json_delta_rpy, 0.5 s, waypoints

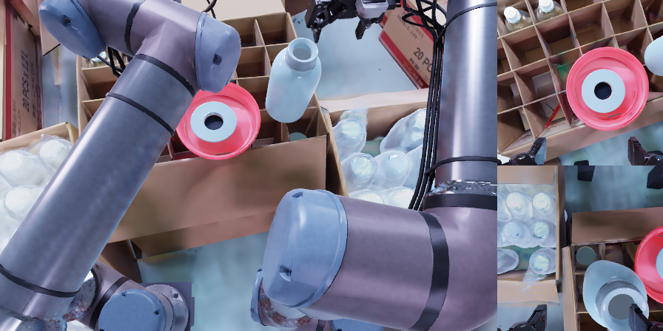R 548 -207 718, 0 2 -100, -9 100 3, 87. L 451 131 718, 0 4 -100, -16 -99 -4, 88. Camera 36 -1 1291, 36 -2 -93, -3 -100 1

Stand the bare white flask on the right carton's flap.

{"right": {"position": {"x": 13.0, "y": 64.1, "z": 4.2}, "rotation": {"roll": 0.8, "pitch": 0.4, "yaw": 0.0}}, "left": {"position": {"x": -61.4, "y": 138.0, "z": -1.1}, "rotation": {"roll": 0.1, "pitch": 0.0, "yaw": 0.0}}}
